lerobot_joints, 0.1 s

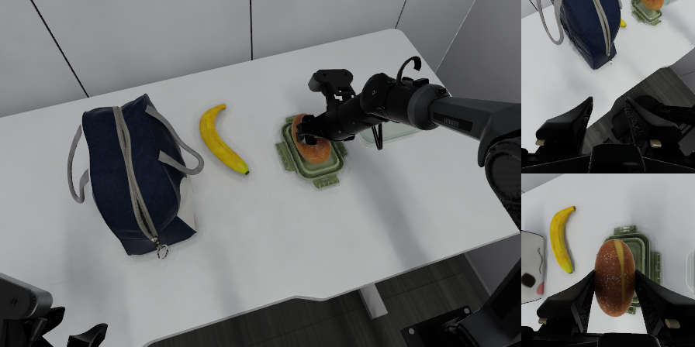R joints 3 106 -63 32 29 -22, 425 -239 73, 45 26 -86, 3 -96 -27, 57. L joints -38 44 -35 0 50 -3, 163 191 185, 45 -34 -83, -60 -80 1, 54. Camera 30 -6 671, 49 -15 -86, -29 -96 0
{"right_j1.pos": 2.6, "right_j2.pos": 105.6, "right_j3.pos": -63.3, "right_j4.pos": 32.3, "right_j5.pos": 29.3, "right_j6.pos": -22.4, "right_grip.pos": 57, "left_j1.pos": -37.9, "left_j2.pos": 44.0, "left_j3.pos": -34.9, "left_j4.pos": 0.5, "left_j5.pos": 50.1, "left_j6.pos": -2.9, "left_grip.pos": 55}

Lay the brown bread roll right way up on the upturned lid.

{"right_j1.pos": 1.8, "right_j2.pos": 110.5, "right_j3.pos": -61.5, "right_j4.pos": 40.5, "right_j5.pos": 24.1, "right_j6.pos": -31.1, "right_grip.pos": 50, "left_j1.pos": -38.2, "left_j2.pos": 44.6, "left_j3.pos": -34.8, "left_j4.pos": 1.2, "left_j5.pos": 51.1, "left_j6.pos": -3.3, "left_grip.pos": 55}
